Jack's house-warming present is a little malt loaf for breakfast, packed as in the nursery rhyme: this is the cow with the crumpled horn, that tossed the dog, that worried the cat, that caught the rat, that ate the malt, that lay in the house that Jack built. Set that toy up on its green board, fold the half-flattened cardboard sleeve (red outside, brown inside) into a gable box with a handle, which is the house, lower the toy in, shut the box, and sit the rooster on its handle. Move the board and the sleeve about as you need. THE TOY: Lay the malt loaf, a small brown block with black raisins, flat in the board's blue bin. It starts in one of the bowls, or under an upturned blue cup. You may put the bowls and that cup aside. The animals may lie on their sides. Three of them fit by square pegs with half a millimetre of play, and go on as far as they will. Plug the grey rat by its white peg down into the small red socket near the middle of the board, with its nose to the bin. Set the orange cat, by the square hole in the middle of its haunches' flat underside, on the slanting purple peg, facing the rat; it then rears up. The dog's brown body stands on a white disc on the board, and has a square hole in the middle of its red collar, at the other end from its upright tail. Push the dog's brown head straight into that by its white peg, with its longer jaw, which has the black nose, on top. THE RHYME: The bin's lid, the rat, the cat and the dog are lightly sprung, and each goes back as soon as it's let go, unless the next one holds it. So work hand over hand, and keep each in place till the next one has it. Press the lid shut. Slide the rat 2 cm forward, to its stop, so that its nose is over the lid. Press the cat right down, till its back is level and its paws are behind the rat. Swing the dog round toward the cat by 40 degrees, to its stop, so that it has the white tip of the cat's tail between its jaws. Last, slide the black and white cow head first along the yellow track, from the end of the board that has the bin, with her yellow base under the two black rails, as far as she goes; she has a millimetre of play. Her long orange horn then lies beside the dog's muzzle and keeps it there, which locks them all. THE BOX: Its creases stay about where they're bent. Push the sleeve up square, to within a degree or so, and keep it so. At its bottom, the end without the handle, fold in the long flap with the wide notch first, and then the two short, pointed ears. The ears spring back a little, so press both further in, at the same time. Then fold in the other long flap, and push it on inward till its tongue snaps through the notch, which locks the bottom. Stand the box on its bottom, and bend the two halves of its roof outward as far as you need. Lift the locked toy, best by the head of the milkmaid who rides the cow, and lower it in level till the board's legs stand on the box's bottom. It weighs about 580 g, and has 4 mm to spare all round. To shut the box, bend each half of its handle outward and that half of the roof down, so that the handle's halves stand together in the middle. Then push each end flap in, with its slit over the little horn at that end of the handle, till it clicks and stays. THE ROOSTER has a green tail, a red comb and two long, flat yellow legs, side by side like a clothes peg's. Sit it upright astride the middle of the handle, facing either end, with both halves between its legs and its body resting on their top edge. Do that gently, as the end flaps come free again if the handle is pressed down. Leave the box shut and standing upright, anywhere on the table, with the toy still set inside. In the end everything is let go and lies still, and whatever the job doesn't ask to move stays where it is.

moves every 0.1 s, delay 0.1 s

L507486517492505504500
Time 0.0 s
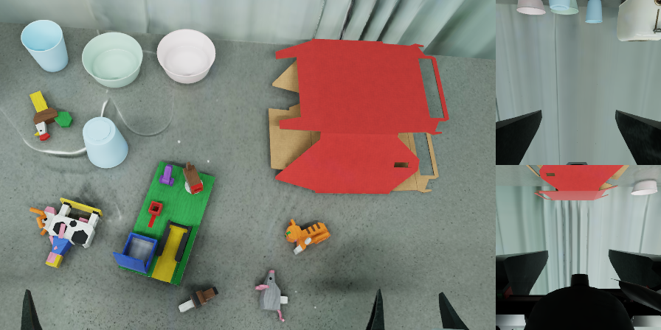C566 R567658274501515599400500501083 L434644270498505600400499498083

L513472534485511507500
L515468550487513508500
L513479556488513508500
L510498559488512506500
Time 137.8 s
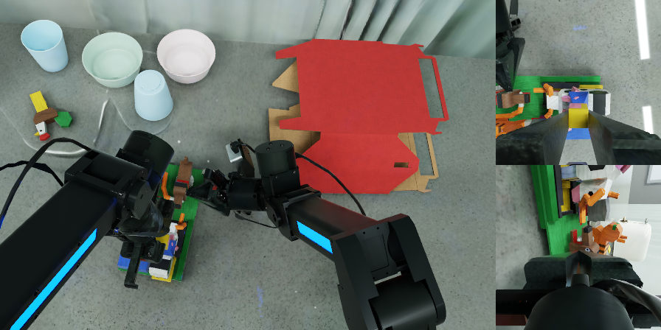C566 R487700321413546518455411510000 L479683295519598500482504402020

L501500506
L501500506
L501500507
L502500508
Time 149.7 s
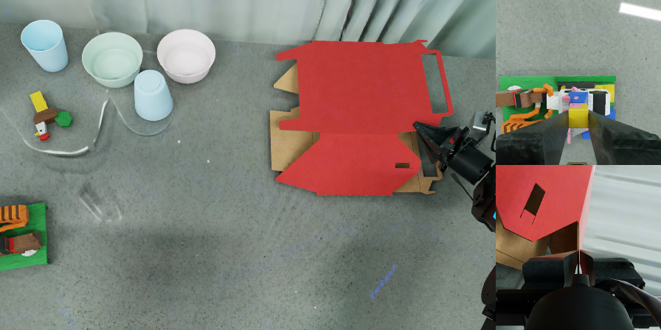C566 R595691358434515574478403500003 L391682294504599484401502483020

L508505495498499498490
L508503495498499498490
L508502494497500498490
L508502494497500497490
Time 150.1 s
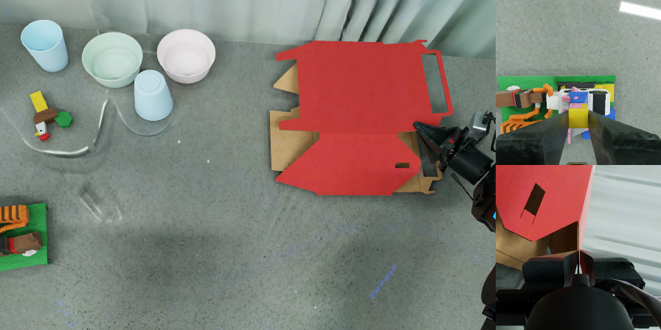C566 R595691358434515574478403500003 L391683294504599484401501483020

L508502494497499497490
L508502494497499497490
L508502494497499498490
L507502495498499498490
L506502495498499497490
L506502495498499497490
L506502495498500497490
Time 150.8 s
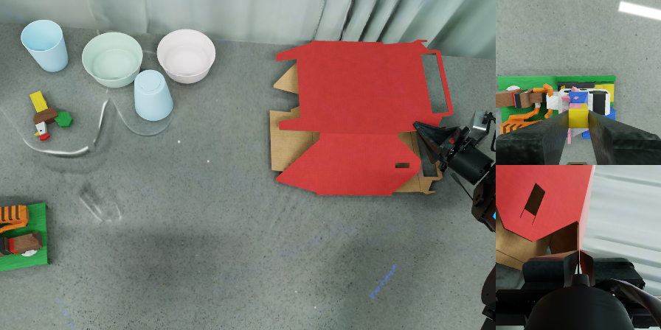C566 R595691358434515574478403500003 L391683294503599485401501483020

R498496499500500486499 L503501498499500499514
R495493499500500472499 L500501500500500500507
R491492498500499463499 L500499500500500500510
R489498497500498460499 L499497500500499500505
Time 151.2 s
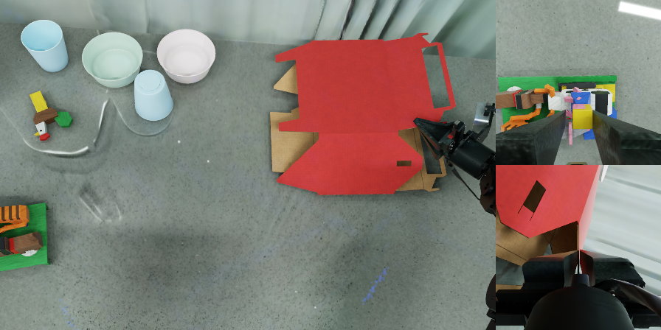C566 R594687359438527573458409498003 L391683294503599484401501484028

R484504494500496460499 L500482502
R480504493500495461499 L500468504
R471504492501492462499 L509474508501502501488
R465504490502489463499 L519487510503503502488
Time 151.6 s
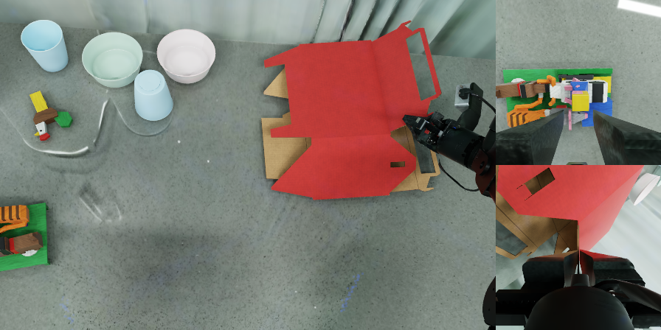C566 R587686357453553571421439493003 L391676296502599486401500484030

R459505488503487468499 L520497512504504502478
R457505487503486473499 L516499514505503503484
R457506487503486481499 L525504520509504505486
R458506487502485486499 L538507527513507507496
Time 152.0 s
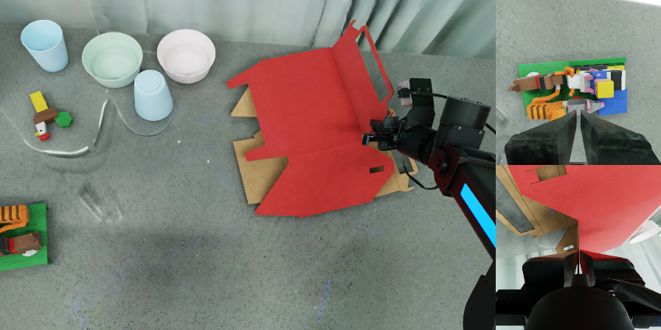C566 R570687353462565566407473474003 L399676301499600491401498490002

R457505486501485493499 L550509531517509507500
R456505485500485497499 L552511530519509506500
R454505485499485499499 L552512523519508505500
R452505484499484501499 L554511519520508504500
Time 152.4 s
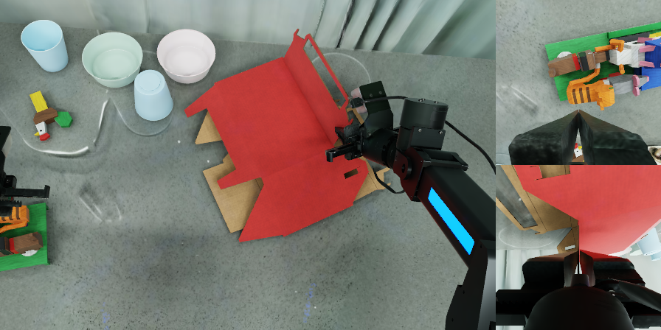C566 R552688349454567559413482453003 L422682310491599512400491504000

R456504484499486501499 L556509513521507502500
R461504485498488501499 L557508510522507501500
R468503488499490501499 L557506503522507498500
R471502489499491501499 L557505498522507497500
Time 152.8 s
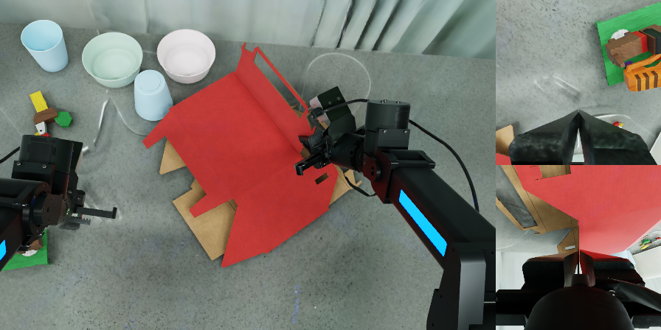C566 R536688344445567550423481440003 L445687311493593535402488514000

R472502489499491501499 L556503491522507494500
R471503489499491501499 L556501487522507492500
R481502493499494501499 L552500480521507490500
R492502497 L550500475521507489500
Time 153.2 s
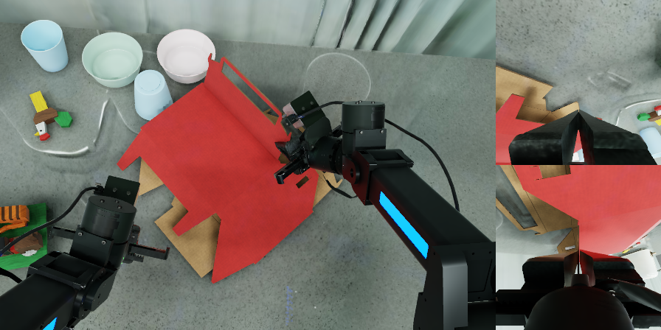C566 R526689340439566544430481432003 L467691302506583555403491524000

L545502470521508487500
R502501500 L543502467521508485500
R502501500 L526496483515504489500
R502501500 L511491500508500493500
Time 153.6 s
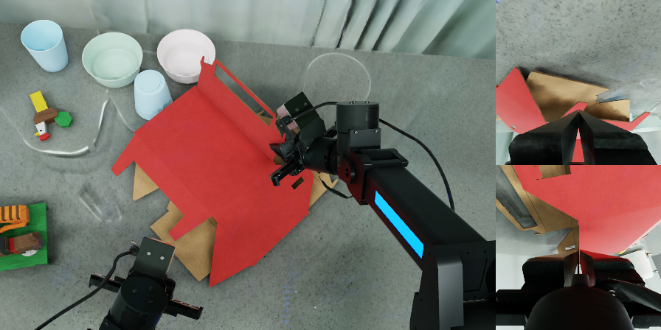C566 R526689340439566543430480432003 L482695288525569568406499535000

L500490508504497497500
L498495504502498499500
L498496503
L498497503
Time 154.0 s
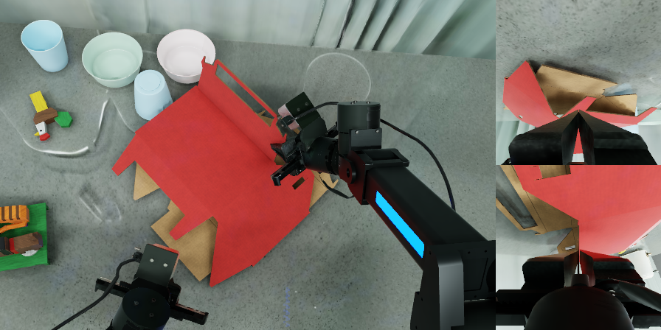C566 R526689340439566543430480432003 L482693289525566570406500534000

L498497503
L499498502
hold
hold
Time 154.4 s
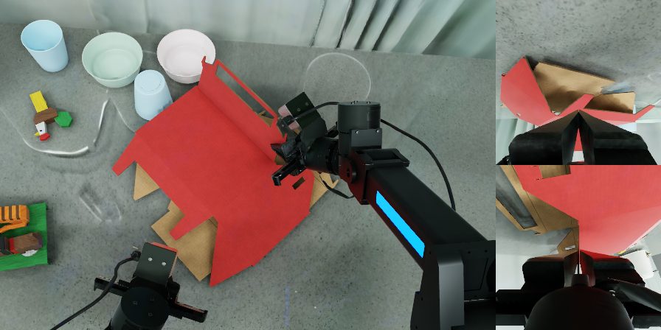C566 R526689340439566543430480432003 L482692290525565571405500533000

hold
R501503500501500499499 L503511512500512500500
R501507501502500498499 L506523523500525500500
R502506501502500498499 L512527526500524500500
R502504501 L518523523501517500500
L516521515501509500500
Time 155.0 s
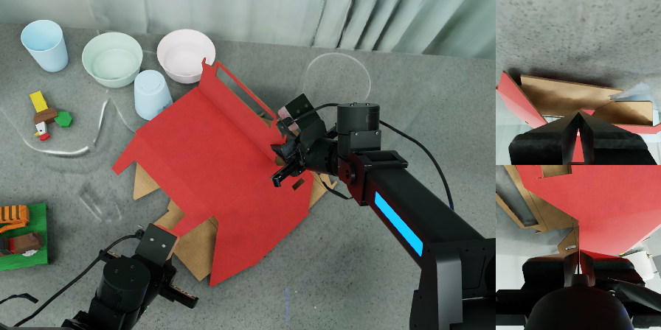C566 R527690340439566544430481431003 L485701300540566564414501552000

L509521508501504500500
L503520501
L501518499
L501516498
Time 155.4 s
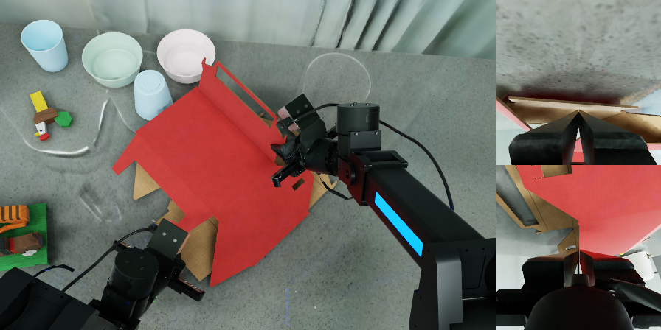C566 R527690341440566544430482431003 L486708302541565564416500554000

L501516498
L501510498
L501506497
L500506495498502501500
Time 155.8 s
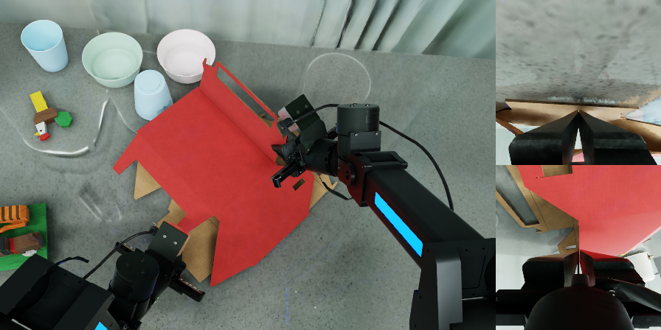C566 R527691341440567544429482431003 L486711303541563565416500554000

L500506495498502501500
L500506495497502501500
L500506495497502501500
L500506495497501501500
L500506495
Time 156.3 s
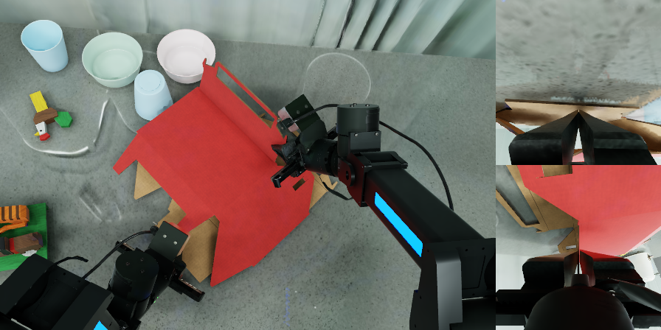C566 R527691341440567545429482431003 L486711303542563565416500554000

L499506495
L500505496
R504490494501500499499 L500504496
R508480488 L500504497
R512475483 L499504497
R515477482 L497505497
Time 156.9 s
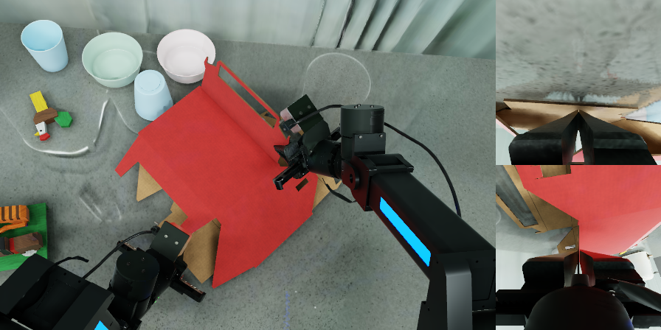C566 R528686338441567546429484432003 L487711303543563564417501555000

R518481479 L497504497
R520483477 L497504498
R520487477 L496503499
R518491478 L496503499
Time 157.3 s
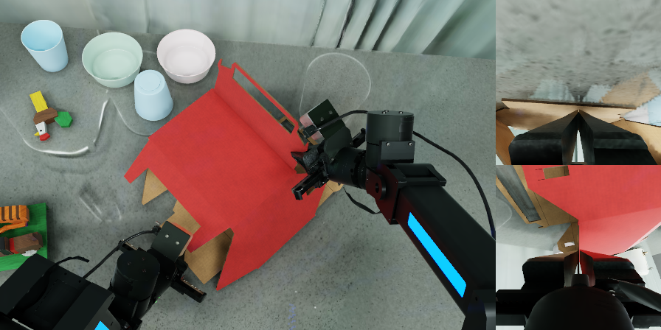C566 R536678330442567546428485432003 L488711303544563564417501556000

R512494483 L496503499
R509496485 L497503499
R509498487 L497503499
R508498487 L497503499
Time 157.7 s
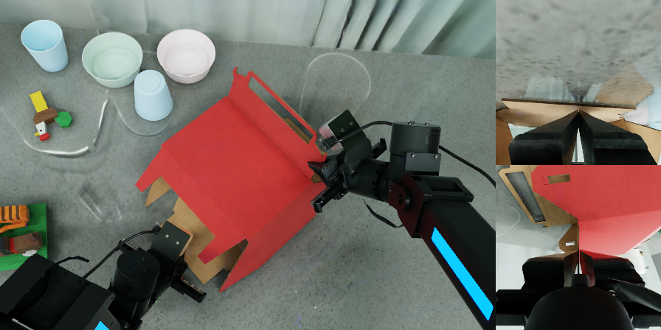C566 R541676326442567547428485432003 L488711303544563564417501556000

R506498488 L497503499
R502499491 L497503499
R502499492 L497503499
R503499492 L497503499
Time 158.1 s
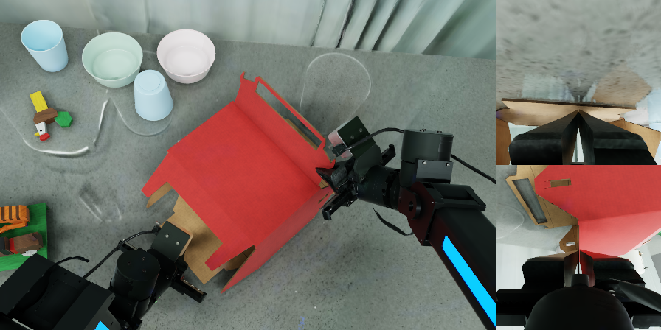C566 R543676324442567547428485432003 L488711303544563564417501556000

R504500490 L497503499
R504500490 L497503499
R502500492 L497503499
R500499494 L497503499
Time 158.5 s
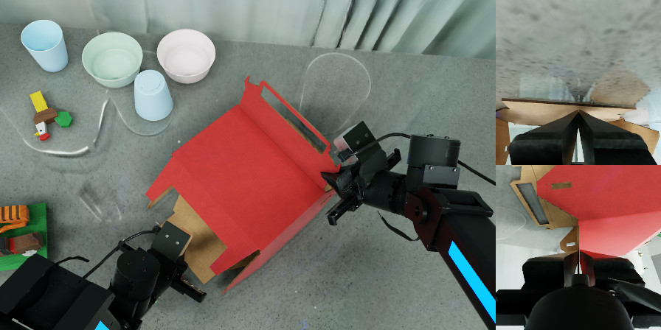C566 R546676322442567547428485432003 L488711303544563564417501556000

R498499495 L497503499
R498499496 L497503499
R498499496 L497503499
R498499496 L497503499
R498499496 L496503499
R497500497 L497503499
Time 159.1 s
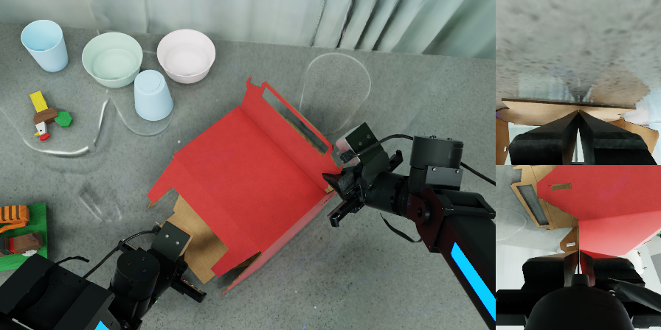C566 R546676321442567546428485432003 L488711303544563564417501556000

R497500498 L497503499
R497500498 L497503499
R497500498 L497503499
R497500498 L497503499
R497500498 L497503499
R498500498 L497503499
R498500499 L497503499
R498500499 L497503499
R498499499 L497503499
R498499499 L497503499
R498500499 L497503499
L497503499
L497503499
L497503499
L497503500
L497503500
R500500498 L497503499
R501500497 L496503499
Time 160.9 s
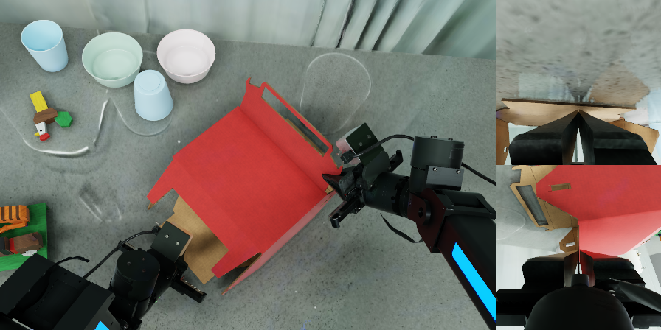C566 R546676321441566546429485431003 L488711303544563564417501556000

R501500498 L497503499
R502501499 L497503499
R502501499 L497503499
R502501499 L497503499
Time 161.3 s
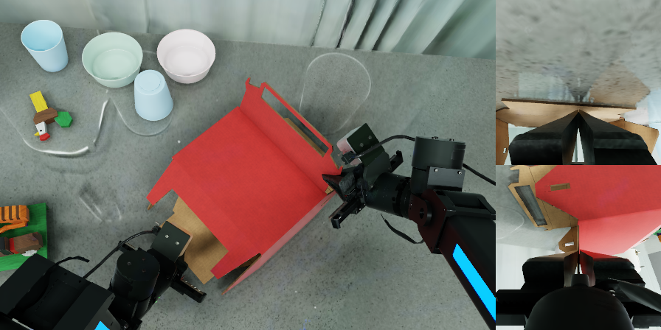C566 R546675320440566546429484431003 L488711303544563564417501556000

R501501499 L497503500
R501501500 L497503499
L497503499
L497503500
L497503499
L497503499
R502501499 L497503499
R502501499 L497503499
R502501499 L497503499
L497503500
L497503500
L497503499
L497503499
L497503499
L497503499
L497503499
R497495496 L497503500
R493490493498500502499 L497503499
R490487491 L497503499
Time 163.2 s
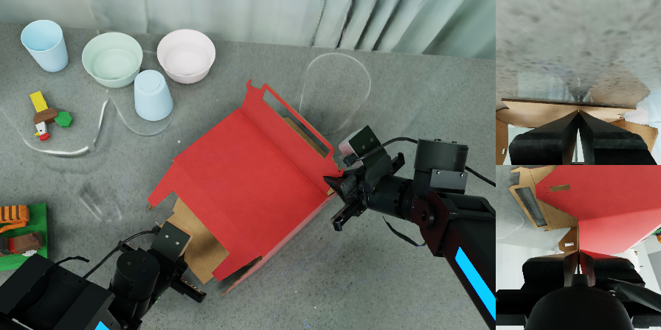C566 R545674319440566546430484431003 L488711303544563564417501556000

R488487490 L497503499
R487487490 L497503500
R487488490 L497503499
R492493494 L497503499
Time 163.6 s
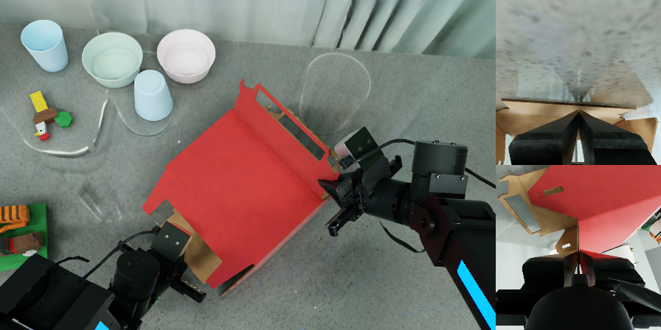C566 R542669315439565545430482431003 L488711303544563564417501556000

R496497498 L497503499
L497503499
L497503500
L497503500
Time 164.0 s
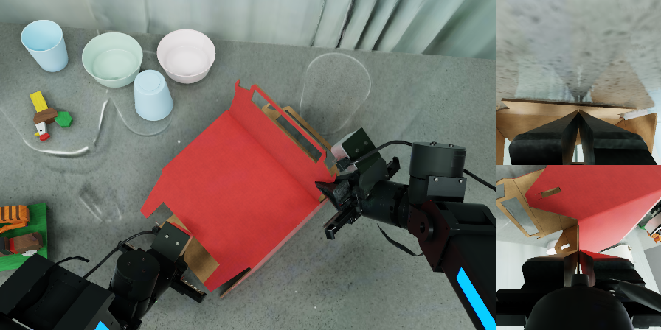C566 R541668314439565545430482431003 L488711303544563564417501556000

L497503499
L496503499
L497503499
L491494489500500501500
R500500499 L484484479500500500500
R503500501 L482468478
R508499506502502498499 L486454484503501498500
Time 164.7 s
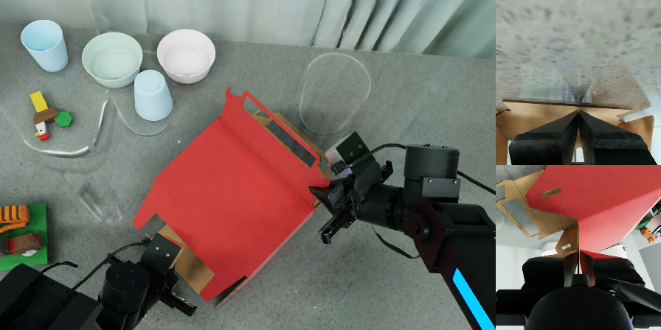C566 R538669312437565541432478430003 L482710295541568561416501555000

R513504512503503498499 L501436504507504495500
R517509517503502498499 L511430514508506494500
R517512518503502498499 L519429521509509493500
R515511517503501499499 L522431522509512493500
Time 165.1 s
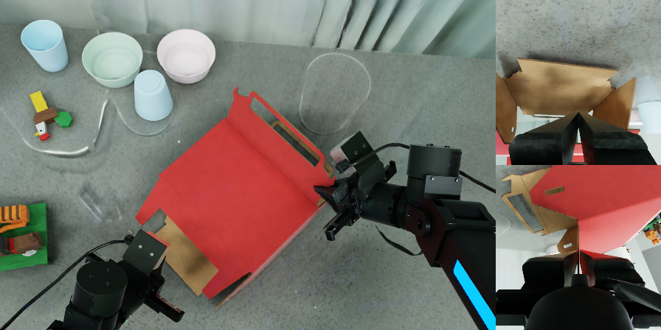C566 R543673315438566542430479432003 L482688295546564561419502559000

R513509516503500499499 L524432523512516491500
R512509515503500499499 L526431523515519490500
R508504511503500499499 L520468516513515492500
R506501507502501498499 L514503510511510494500
